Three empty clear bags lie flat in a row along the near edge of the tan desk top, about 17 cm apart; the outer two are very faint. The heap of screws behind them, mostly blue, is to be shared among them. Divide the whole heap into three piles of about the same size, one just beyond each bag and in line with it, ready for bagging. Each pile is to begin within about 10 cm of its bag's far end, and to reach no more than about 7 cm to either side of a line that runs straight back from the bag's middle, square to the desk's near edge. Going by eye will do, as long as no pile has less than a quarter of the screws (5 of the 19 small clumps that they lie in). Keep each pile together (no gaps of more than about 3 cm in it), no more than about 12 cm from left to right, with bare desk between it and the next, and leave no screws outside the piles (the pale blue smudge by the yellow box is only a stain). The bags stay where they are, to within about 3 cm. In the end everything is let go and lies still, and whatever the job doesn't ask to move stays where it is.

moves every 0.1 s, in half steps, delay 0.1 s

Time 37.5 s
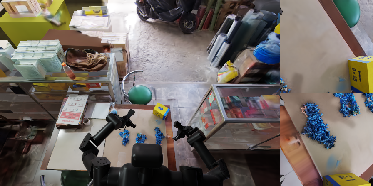C555 R582836373453585525547499588106e626771280 L486836401535585540575500434107e418774319

hold
hold
hold
hold
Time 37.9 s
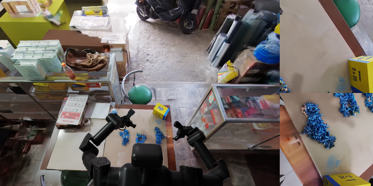C555 R582836373453585525547499588106e627771280 L486836401535585540575500434107e418774319

done
